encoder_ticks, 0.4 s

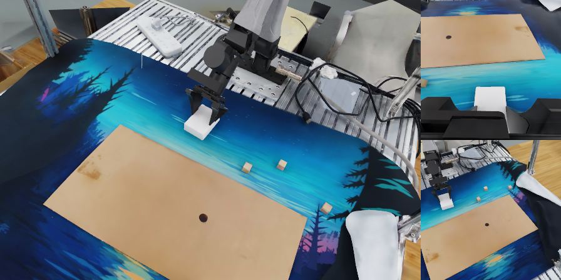R joints -9 87 32 10 -3 -4, 332 -46 21, 70 -6 -71, -7 -100 1, 56. Camera 855 199 680, -57 -23 -79, -49 86 10
1948,3041,2410,2162,2016,2001,56

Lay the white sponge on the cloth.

1944,3050,2412,2183,2004,1999,15
